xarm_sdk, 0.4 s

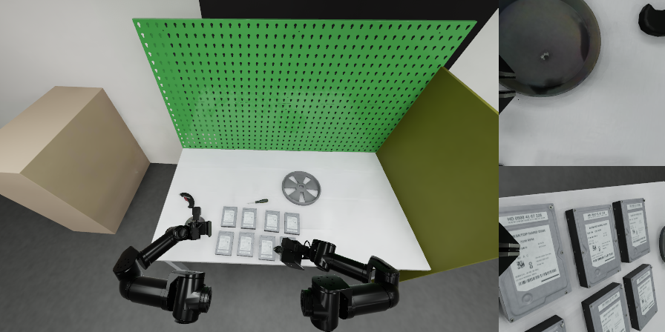R 281 -124 79, 22 70 -68, 96 -29 0, 0. L 392 341 65, 33 4 -94, 13 -99 1, 11. Camera -51 15 1299, 62 3 -79, 4 -100 0
right.set_servo_cartesian([280.7, -124.1, 78.8, 179.6, -47.1, 73.5])
right.set_gripper_position(0)
left.set_servo_cartesian([392.1, 341.5, 65.0, 179.7, -19.3, 7.4])
left.set_gripper_position(90)

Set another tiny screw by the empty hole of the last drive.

right.set_servo_cartesian([281.0, -124.3, 78.7, 179.5, -47.1, 73.5])
left.set_servo_cartesian([403.3, 368.6, 61.7, 179.9, -19.1, 11.3])
left.set_gripper_position(92)
